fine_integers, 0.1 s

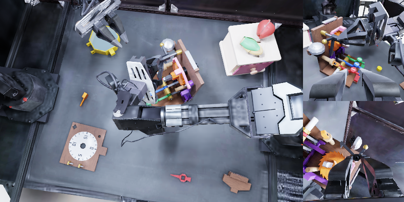R 119 -2 187, 88 -29 -37, 44 28 85, 15. L 158 115 203, -54 -75 -38, -83 53 14, 17. Camera -128 -18 718, 23 4 -97, 13 -99 -1
11946,-188,18690,13341,14735,5533,1546,15771,11464,20349,10407,-17062,5122,1722

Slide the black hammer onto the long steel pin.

12400,-729,18665,13331,14672,5488,0,15760,11469,20352,10401,-17068,5119,1816
